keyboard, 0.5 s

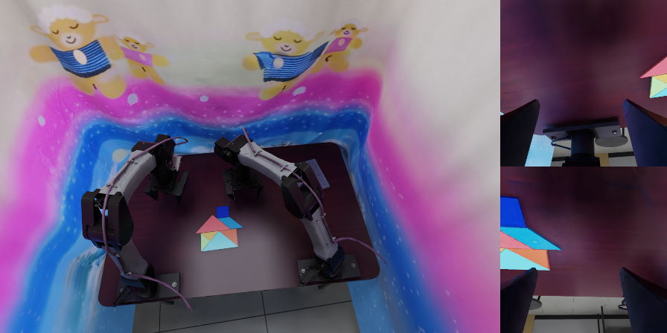R -34 899 431, 4 100 -5, 98 -3 21, 84. L -319 886 416, -1 100 -2, 99 0 -15, 85. Camera 1000, -2 85 53, 100 2 0

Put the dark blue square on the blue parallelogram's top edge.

R> d53 r1 w9 q4
